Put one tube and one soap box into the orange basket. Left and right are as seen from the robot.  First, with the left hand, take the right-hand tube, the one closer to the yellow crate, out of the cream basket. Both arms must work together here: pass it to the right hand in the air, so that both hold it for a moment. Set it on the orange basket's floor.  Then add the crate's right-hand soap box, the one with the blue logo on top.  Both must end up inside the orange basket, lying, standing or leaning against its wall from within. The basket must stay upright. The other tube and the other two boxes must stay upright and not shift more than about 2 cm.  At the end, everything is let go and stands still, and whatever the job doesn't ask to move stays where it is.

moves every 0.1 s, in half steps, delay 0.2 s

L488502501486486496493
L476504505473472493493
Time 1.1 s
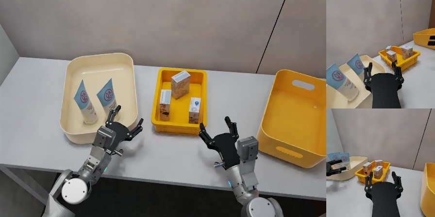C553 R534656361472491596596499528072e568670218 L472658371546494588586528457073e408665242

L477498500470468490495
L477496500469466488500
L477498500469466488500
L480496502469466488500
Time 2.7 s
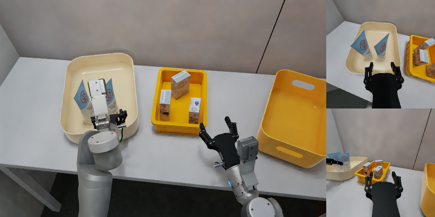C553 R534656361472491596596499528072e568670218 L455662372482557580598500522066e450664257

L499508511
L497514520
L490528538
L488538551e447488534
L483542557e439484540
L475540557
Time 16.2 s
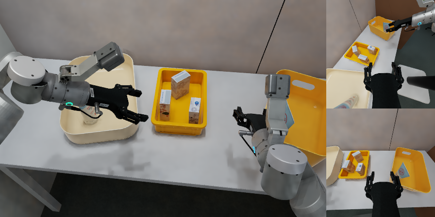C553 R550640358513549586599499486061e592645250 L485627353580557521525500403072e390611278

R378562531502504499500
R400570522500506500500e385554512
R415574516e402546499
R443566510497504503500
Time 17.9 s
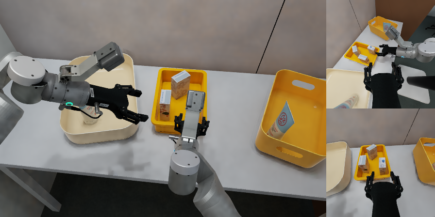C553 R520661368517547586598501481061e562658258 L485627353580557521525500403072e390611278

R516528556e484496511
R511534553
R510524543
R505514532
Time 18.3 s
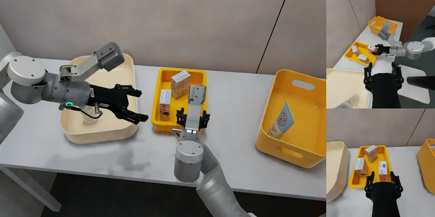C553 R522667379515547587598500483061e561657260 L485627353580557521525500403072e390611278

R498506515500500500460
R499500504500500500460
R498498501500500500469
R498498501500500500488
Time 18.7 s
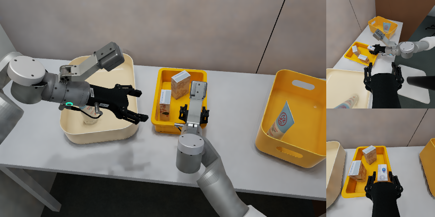C553 R523669382516547587598499482030e560655262 L485627353580557521525500403072e390611278

R498498501500500500491
R498498501500500500491
R498498501500500500491
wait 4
R497484503
R494468508
R492440515
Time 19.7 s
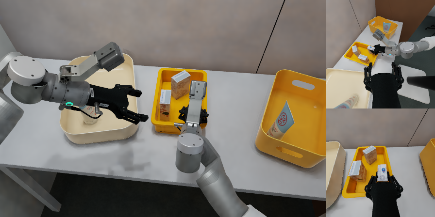C553 R523668382516548586598499482029e559654263 L485627353580557521525500403072e390611278

R493424519
R495394520502498501490
R501376516
R535376513504496501490
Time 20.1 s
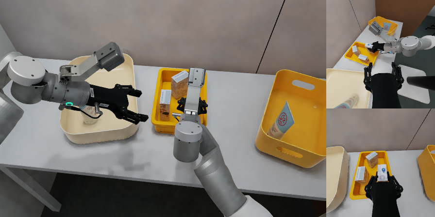C553 R521655385516548586599499483029e558650268 L485627353580557521525500403072e390611278

R565390508502494501490
R610432508
R627462509502498501490
R637490506502498499490
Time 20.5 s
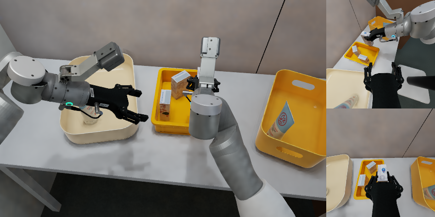C553 R532635387512548587599500487029e563645271 L485627353580557521525500403072e390611278

R638496504502498499490
R637500505500496500490
R640500503
R643500505499498498490
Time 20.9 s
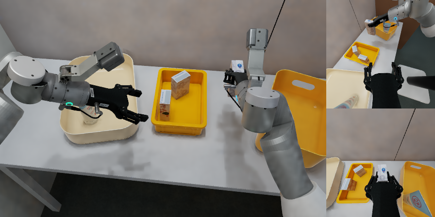C553 R558634389508547588600500491029e581640266 L485627353580557521525500403072e390611278

R641498505e582450460
R643498505501500498490
R641500505499498498490
R635520505499498498490
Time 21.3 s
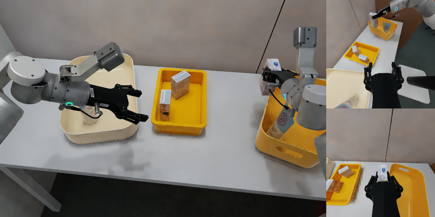C553 R585634390506547588600500493029e596632259 L485627353580557521525500403072e390611278

R632538504499498498490
R589586499
R556614499500500500490
R515628496
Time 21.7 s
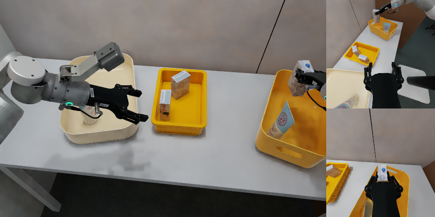C553 R608640391505546589600499495029e603627254 L485627353580557521525500403072e390611278

R507620496
R499590498
R501568496
R501540498
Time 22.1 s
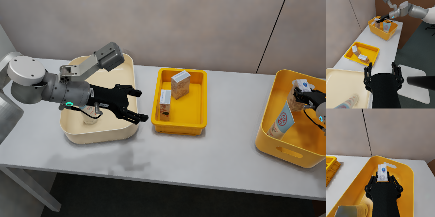C553 R610664391503547588600500496029e602632252 L485627353580557521525500403072e390611278

R499530498
R500516500
R501508498
hold
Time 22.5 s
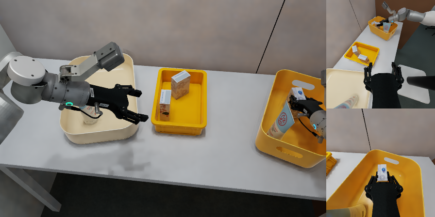C553 R610669391503547588600500496029e601633252 L485627353580557521525500403072e390611278

hold
hold
R500500500500500500521
R500500500500500500521
R500500500500500500516
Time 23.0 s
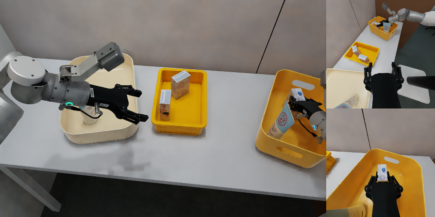C553 R610669391503547588600500496032e601634252 L485627353580557521525500403072e390611278

hold
hold
hold
hold
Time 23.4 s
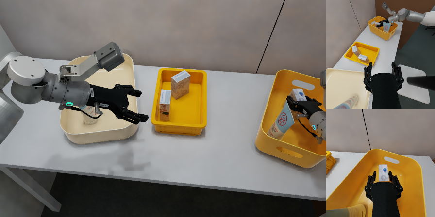C553 R610669391503547588600500496048e601633252 L485627353580557521525500403072e390611278

R501486496
R500470494
R501444489
R500426485
R500410485
R500410485
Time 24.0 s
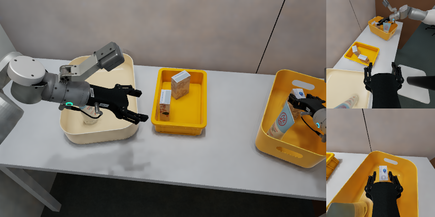C553 R610660389503548588600500496048e603631250 L485627353580557521525500403072e390611278

R499430490
R500448492
R499476496
R502488499
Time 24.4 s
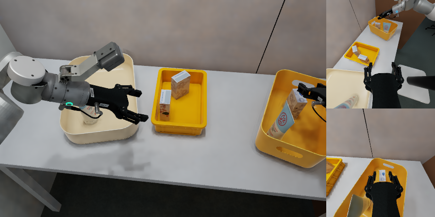C553 R610646386503547588600500496048e606628248 L485627353580557521525500403072e390611278

hold
hold
hold
hold
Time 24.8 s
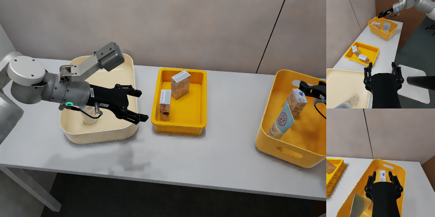C553 R610645386503547588600500496048e606627248 L485627353580557521525500403072e390611278

hold
hold
hold
hold
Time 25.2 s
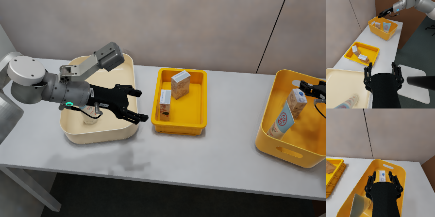C553 R610645386503547588600500496048e606627248 L485627353580557521525500403072e390611278

hold
hold
hold
hold
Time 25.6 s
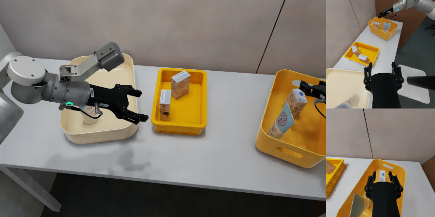C553 R610645386503547588600500496048e606627248 L485627353580557521525500403072e390611278

done
